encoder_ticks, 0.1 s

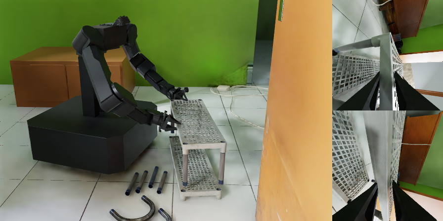R joints -48 36 109 -90 27 -24 47, 441 -100 286, 89 33 -32, 30 14 95, 30. L joints -10 -47 -27 91 115 -15 -2, 366 288 287, 86 -44 -25, 11 -32 94, 32. Camera 946 -1666 972, -32 88 -34, 94 34 0
1499,2452,3286,1023,2354,1773,2581,30,1932,1508,1739,3081,3352,1878,2029,32

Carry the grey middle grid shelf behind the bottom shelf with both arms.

1484,2410,3271,1070,2322,1791,2556,20,1967,1508,1747,3040,3369,1878,1998,22
